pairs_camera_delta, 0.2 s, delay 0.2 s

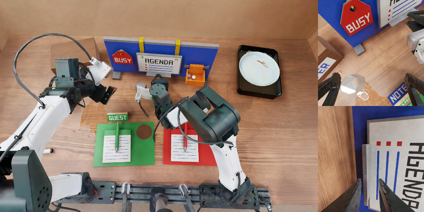R -5 -115 880, -9 -75 66, 4 -66 -75, 26. L -204 -86 760, 32 -27 91, 80 59 -11, 94. Camera 799, 1 -45 -89

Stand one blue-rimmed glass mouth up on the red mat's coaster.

R: position x=+5 y=+38 z=-23 rotation rx=-0.2 ry=-0.3 rz=+0.2 grip=-1 | L: position x=-81 y=+23 z=+44 rotation rx=-18.7 ry=-7.4 rz=-18.2 grip=+1
